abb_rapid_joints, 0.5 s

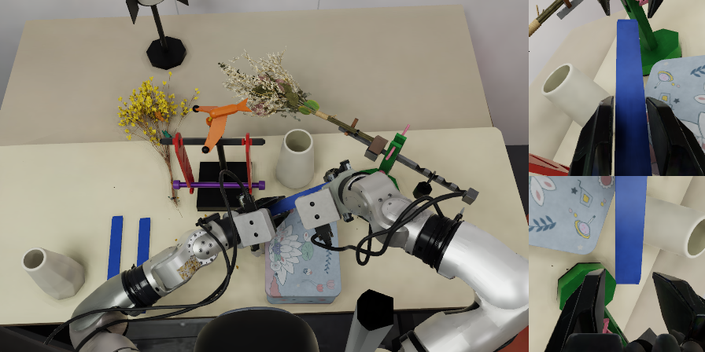R joints -118 -79 103 -24 26 25 44, 323 -129 163, 47 16 -87, 80 33 49, 33. L joints -49 45 -46 -23 -25 27 -9, 309 -45 130, 49 -83 -27, -81 -32 -50, 21. Camera -9 -3 864, 46 -2 -89, -5 -100 -1
T_ROB_R: MoveAbsJ [-117.7,-79.5,102.6,-23.8,26.0,25.2,44.0], vmax, fine, tool0;
T_ROB_R: g_MoveTo 33.5;
T_ROB_L: MoveAbsJ [-49.2,45.2,-45.7,-22.6,-24.7,26.8,-9.2], vmax, fine, tool0;
T_ROB_L: g_MoveTo 21.5;

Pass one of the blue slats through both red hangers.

T_ROB_R: MoveAbsJ [-114.5,-76.8,103.4,-20.9,25.5,24.6,40.8], vmax, fine, tool0;
T_ROB_R: g_MoveTo 33.8;
T_ROB_L: g_MoveTo 0.0;
